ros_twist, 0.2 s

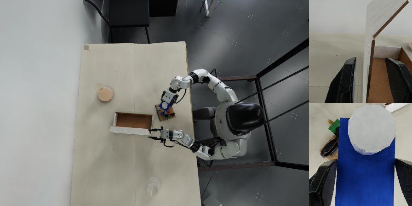R 312 -173 120, 33 46 -83, 80 -59 -1, 60. L 438 14 146, 99 -17 -1, -16 -99 5, 31. Camera 417 89 1143, -2 -25 -97, -100 10 0

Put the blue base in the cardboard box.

right_twist: {linear: {x: 0.000, y: 0.000, z: 0.000}, angular: {x: 0.00, y: 0.00, z: 0.00}}
right_gripper: {position: 0.045}
left_twist: {linear: {x: 0.025, y: -0.007, z: -0.002}, angular: {x: 0.00, y: 0.00, z: 0.00}}
left_gripper: {position: 0.030}
